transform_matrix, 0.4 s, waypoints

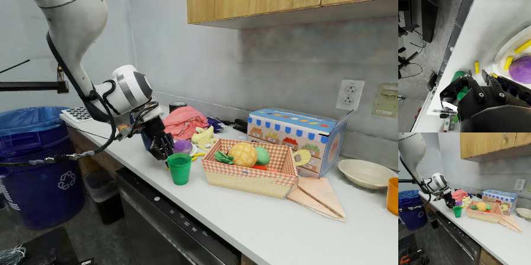R 534 191 36, 21 -36 -91, 85 52 -1, 36. Camera 175 -345 403, 63 68 -38, 73 -68 -2
matrix: -0.476 0.854 0.208 0.534 0.773 0.519 -0.364 0.191 -0.420 -0.012 -0.908 0.036; gripper: 0.036

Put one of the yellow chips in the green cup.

matrix: -0.478 0.851 0.217 0.540 0.778 0.525 -0.344 0.188 -0.407 0.004 -0.913 0.018
